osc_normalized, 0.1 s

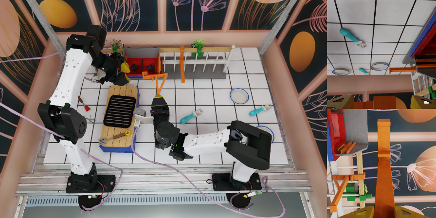R 271 16 241, 100 9 4, -4 1 100, 15. L 370 140 258, 11 -60 -80, 99 10 6, 40. Camera -164 1 945, 48 0 -88, -1 -100 0

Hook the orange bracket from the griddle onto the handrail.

[0.007, -0.051, 0.030, 0.056, 0.003, -0.003, 1.00, 0.000, 0.000, 0.000, 0.000, 0.000, 0.000, 0.13]
